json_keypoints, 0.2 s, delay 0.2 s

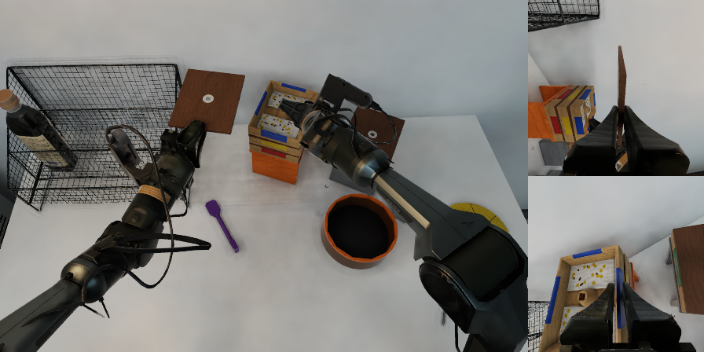R 510 -106 196, 73 -4 -68, -36 -87 -34, 11. L 417 110 284, 91 -41 -1, 1 0 100, 6. Camera 25 15 792, 50 -3 -87, -5 -100 0
{"right": {"points": [422.7, -101.8, 278.3, 515.9, -92.6, 201.6, 504.6, -119.6, 191.0]}, "left": {"points": [307.6, 158.4, 285.7, 417.3, 109.6, 297.3, 417.1, 109.7, 271.5]}}

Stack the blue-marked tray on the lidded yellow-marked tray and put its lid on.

{"right": {"points": [423.4, -102.2, 278.4, 517.8, -88.5, 202.8, 502.8, -124.2, 188.8]}, "left": {"points": [307.7, 158.5, 285.9, 417.4, 109.7, 294.4, 417.2, 109.8, 274.4]}}
